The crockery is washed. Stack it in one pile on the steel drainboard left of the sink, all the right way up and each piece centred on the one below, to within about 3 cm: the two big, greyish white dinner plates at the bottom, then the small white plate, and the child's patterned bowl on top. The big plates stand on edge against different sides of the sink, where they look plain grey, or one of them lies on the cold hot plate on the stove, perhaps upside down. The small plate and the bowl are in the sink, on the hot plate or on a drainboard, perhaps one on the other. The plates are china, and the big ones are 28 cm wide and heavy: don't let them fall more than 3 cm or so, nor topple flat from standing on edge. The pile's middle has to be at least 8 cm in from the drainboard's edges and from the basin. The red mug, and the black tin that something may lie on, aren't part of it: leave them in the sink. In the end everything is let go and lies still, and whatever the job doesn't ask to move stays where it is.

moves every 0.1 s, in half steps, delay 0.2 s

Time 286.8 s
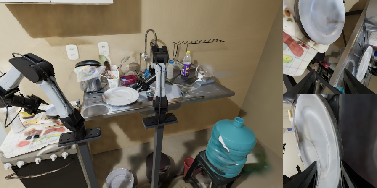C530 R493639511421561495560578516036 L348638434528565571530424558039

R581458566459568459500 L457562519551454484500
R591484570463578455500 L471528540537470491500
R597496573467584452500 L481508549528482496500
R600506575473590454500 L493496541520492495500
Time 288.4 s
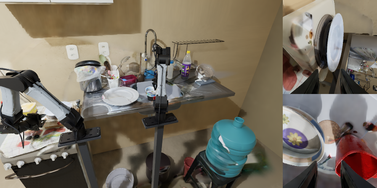C530 R533654528492600503570508429036 L340652438509538592506407537033

R490486523511504509500
R491486517509502507500
R493486513506500506500
R495488508
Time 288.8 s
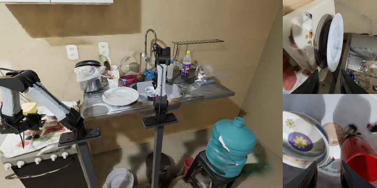C530 R532654531490599507567512427036 L341652438510538592506407537033

R498488506
R498488506
R500490506
R500490504
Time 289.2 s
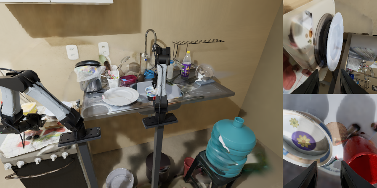C530 R531654531488599508567514427036 L341652438510538592505407537033

R502492502
R502492500
R502494500
R502494500
R500494500
R500494500
R500496500
R502498500
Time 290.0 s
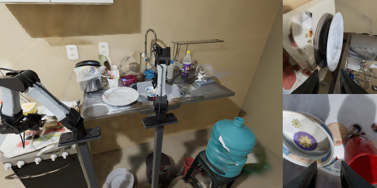C530 R531653532488599509567515427036 L341652438510538592505407537033

hold
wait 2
L498516522498498504500
L497530544498496506500
L505540564498494504500
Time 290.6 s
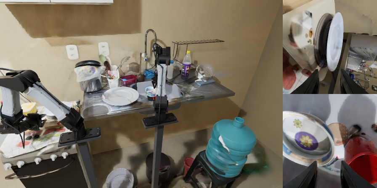C530 R531652532488599509567515427036 L341652438510538592506407537033

L501540568498494502500
L492532559498494504500
L489524549500494506500
L486508527503494508500
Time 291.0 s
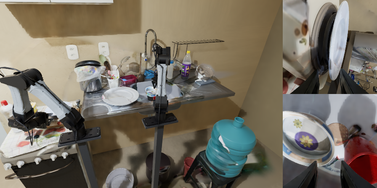C530 R531652532488599509567515427036 L346659449513539591503408538033

L483496511503496508500
L482492501503496508500
L484494499501496508500
L486492499504496506476
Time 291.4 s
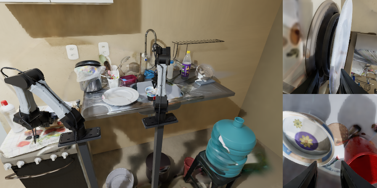C530 R531652532488599509567515427036 L346660453513538592503408538033

L488490501508496505476
L490484501522498504487
L494480502534500504500
L494490498524498504492
